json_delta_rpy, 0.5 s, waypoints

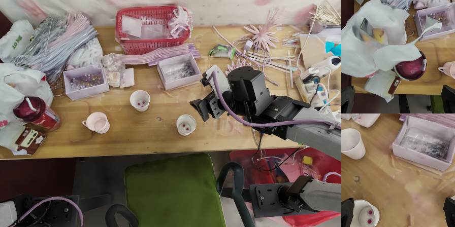R 318 -133 161, 54 50 -68, 64 -77 -5, 90. L 277 446 301, 47 0 -88, 1 -100 1, 90. Camera 57 0 707, 35 -4 -94, -6 -100 3

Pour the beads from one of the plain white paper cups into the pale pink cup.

{"right": {"position": {"x": 6.9, "y": 71.6, "z": -29.8}, "rotation": {"roll": 2.0, "pitch": -4.2, "yaw": 9.7}}}
